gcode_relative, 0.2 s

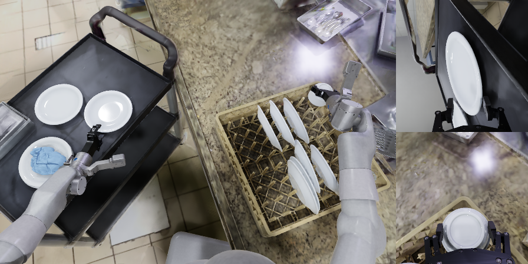R 783 -282 178, 79 -1 -61, -4 -100 -3, 71. L 450 554 95, 91 11 -41, -40 -6 -91, 48. Camera 121 80 1026, 41 9 -91, 22 -98 0

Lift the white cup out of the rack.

T1 G91 G1 X0.5 Y0.2 Z0.0 A0.0 B0.0 C0.0 S30.1
T2 G91 G1 X0.0 Y0.0 Z0.0 A0.0 B0.0 C0.0 S48.0
